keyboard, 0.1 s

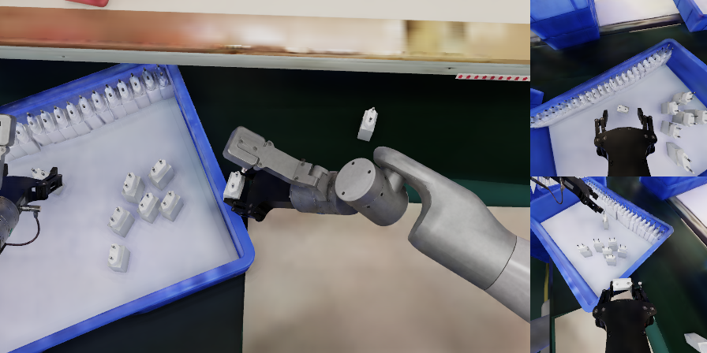R -39 958 297, -69 69 24, 33 0 95, 36. L -372 972 328, -4 74 67, 99 9 -5, 70. Camera 1102, 0 95 32, 100 0 0

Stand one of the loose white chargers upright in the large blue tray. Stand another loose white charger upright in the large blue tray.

R> a13 f1 s6 l1 x26
